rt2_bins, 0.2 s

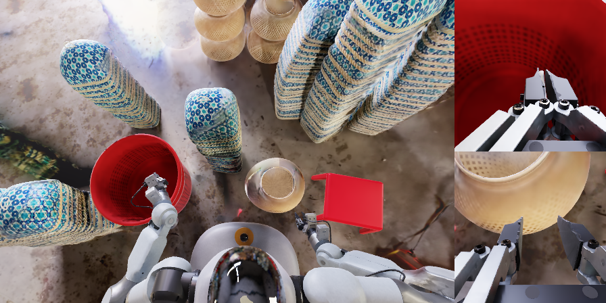R 234 -279 260, 58 19 -79, 13 -98 -14, 34. L 388 449 421, 67 45 -59, 56 -83 1, 5. Camera 177 12 1507, 29 7 -95, 4 -100 -6

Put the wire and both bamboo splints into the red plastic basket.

0 113 111 126 120 119 116 166 122 148 118 126 131 132 255
